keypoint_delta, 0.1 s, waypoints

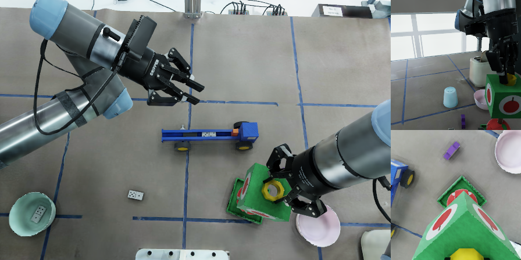R 172 534 66, -24 97 -11, 42 0 -91, 41. L 6 487 264, 86 42 -28, -30 0 -95, 29. Camera 807, 1 94 35, 100 -1 0

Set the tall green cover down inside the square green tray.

R499520502519500463485500537 L500499500499502504497502495
